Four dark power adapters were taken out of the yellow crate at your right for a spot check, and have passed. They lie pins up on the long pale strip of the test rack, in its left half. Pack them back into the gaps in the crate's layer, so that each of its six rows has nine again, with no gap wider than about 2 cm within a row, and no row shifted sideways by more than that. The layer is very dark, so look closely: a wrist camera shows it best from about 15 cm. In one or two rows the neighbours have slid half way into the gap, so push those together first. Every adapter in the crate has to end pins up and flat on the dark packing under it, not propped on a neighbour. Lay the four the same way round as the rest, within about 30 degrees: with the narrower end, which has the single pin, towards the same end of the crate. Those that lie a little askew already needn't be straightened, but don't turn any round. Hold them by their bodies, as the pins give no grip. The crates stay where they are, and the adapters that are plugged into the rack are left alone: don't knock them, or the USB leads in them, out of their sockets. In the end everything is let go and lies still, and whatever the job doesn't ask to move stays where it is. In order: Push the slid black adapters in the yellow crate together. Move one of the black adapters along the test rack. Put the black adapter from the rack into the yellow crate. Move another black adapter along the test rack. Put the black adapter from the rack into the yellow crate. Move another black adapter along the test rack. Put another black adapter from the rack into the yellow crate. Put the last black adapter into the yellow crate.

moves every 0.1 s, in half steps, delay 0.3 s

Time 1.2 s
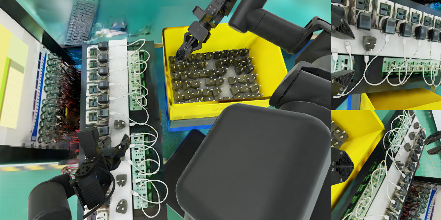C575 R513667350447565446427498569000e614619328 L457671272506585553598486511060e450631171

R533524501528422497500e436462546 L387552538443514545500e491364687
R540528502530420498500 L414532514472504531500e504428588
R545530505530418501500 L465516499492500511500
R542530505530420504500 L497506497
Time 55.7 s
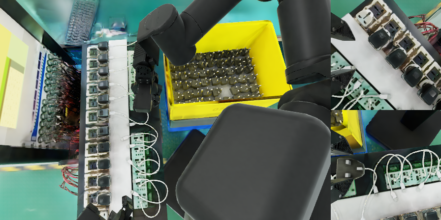C575 R485664302497598479400497500044e562573349 L458682208475595519561500579056e470579122

R621516554500440497490
R618526551500440497490
R621538545500440497490
R618546540501440499490e549532489
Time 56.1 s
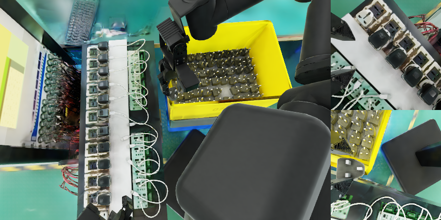C575 R509662314507598481411497455044e584575350 L458682208475595519561500579056e470579122

R615554534500440497490e542532488
R614558530499442499490
R614562530499444499490
R614560530500446497490
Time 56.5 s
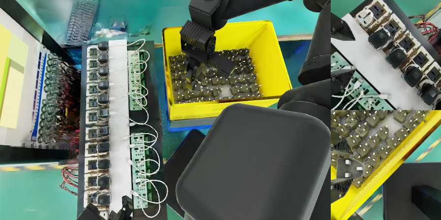C575 R534670323516598488441499419044e596580348 L458682208475595519561500579056e470579122

R613560527500450497490
R613560524500452500490
R606564520499458499490
R603570520499460499490
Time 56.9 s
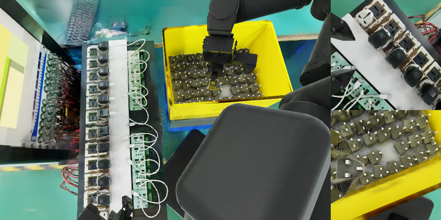C575 R557683330520598496479500402044e603584346 L458682208475595519561500579056e470579122

R579578510500472497490
R558584501499482499490e515514490
R532564487494492497490
R514542491
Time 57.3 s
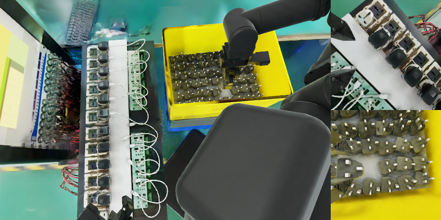C575 R575697337519598503506502400044e613586341 L458682208475595519561500579056e470579122

R503522497
R504508499
hold
hold
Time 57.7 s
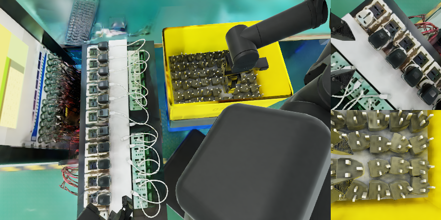C575 R580708336520598502511500401044e614588340 L458682208475595519561500579056e470579122

hold
R501506504
R503512506
R504516501
R504516499
R503516497
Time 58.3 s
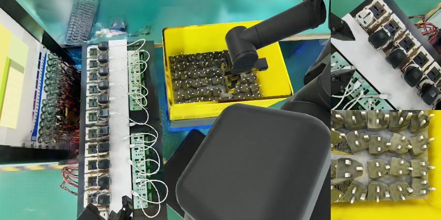C575 R580709337520598502512500401044e613588341 L458682208475595519561500579056e470579122

R501516499
R501516499
R501514499
R501514499
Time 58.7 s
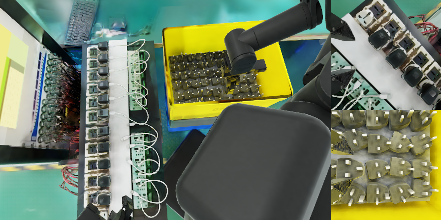C575 R581712337520598502512500401044e612589341 L458682208475595519561500579056e470579122

R501516499
R503510500
R503504500
hold
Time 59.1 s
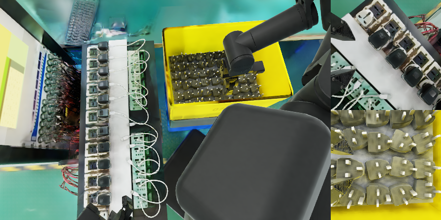C575 R580716337520598502512500401044e610590342 L458682208475595519561500579056e470579122

hold
hold
R500500497501502499514
R500500497501502499507
R499500501500500500506
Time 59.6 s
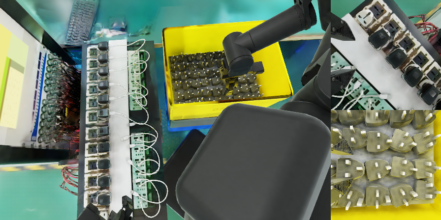C575 R581716337520598502512500401044e609590343 L458682208475595519561500579056e470579122

hold
hold
hold
hold
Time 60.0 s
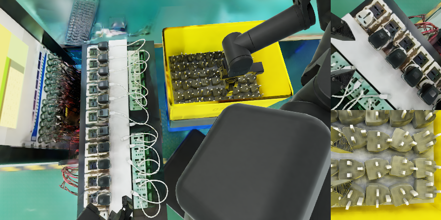C575 R581717336521598502511500401050e609590343 L458682208475595519561500579056e470579122

R501470501
R500442500
R494404503
R492378506
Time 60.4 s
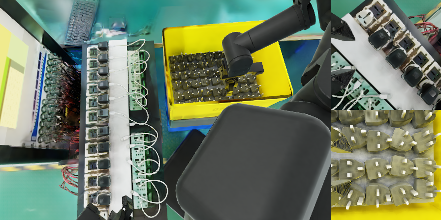C575 R581715336521598502511500401050e610590342 L458682208475595519561500579056e470579122

R486368517
R485368521
R485386524504500504500
R497394517e508420489
